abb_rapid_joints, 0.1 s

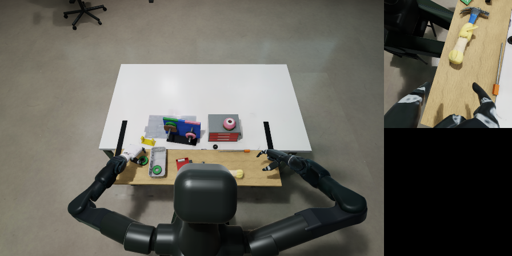R joints -85 -88 104 -10 38 -4 10, 389 -305 179, -17 47 -87, 95 30 -2, 65, tips 8 80 176, 8 161 189, -5 90 119, -23 94 124, -42 95 121. L joints -34 66 -40 -1 17 7 -19, 456 343 55, 0 -15 -99, 96 -28 4, 52, tips -14 101 166, -14 176 173, 1 110 113, 22 112 112, 38 116 113. Camera -89 12 1257, 53 4 -85, 4 -100 -1
T_ROB_R: MoveAbsJ [-84.8,-87.5,103.5,-9.5,37.9,-4.1,9.9], vmax, fine, tool0;
T_ROB_R: g_MoveTo 64.7;
T_ROB_R: Set_thumb [8.1,80.4,176.3];
T_ROB_R: Set_index [7.6,161.4,188.7];
T_ROB_R: Set_middle [-4.5,90.0,119.5];
T_ROB_R: Set_ring [-23.4,94.1,124.4];
T_ROB_R: Set_little [-42.0,95.4,121.2];
T_ROB_L: MoveAbsJ [-34.3,65.6,-40.0,-1.2,16.9,7.1,-19.1], vmax, fine, tool0;
T_ROB_L: g_MoveTo 51.8;
T_ROB_L: Set_thumb [-14.3,100.7,166.0];
T_ROB_L: Set_index [-14.0,175.7,172.5];
T_ROB_L: Set_middle [1.0,109.8,112.6];
T_ROB_L: Set_ring [21.6,111.8,112.4];
T_ROB_L: Set_little [37.8,115.5,112.8];

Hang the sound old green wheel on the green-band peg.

T_ROB_R: g_MoveTo 69.9;
T_ROB_R: Set_thumb [8.1,80.7,176.3];
T_ROB_R: Set_index [7.7,160.5,188.8];
T_ROB_R: Set_little [-41.9,95.4,121.0];
T_ROB_L: MoveAbsJ [-34.5,65.2,-39.9,0.3,15.2,7.4,-20.5], vmax, fine, tool0;
T_ROB_L: g_MoveTo 48.7;
T_ROB_L: Set_thumb [-14.3,99.8,166.1];
T_ROB_L: Set_little [37.8,115.5,112.7];
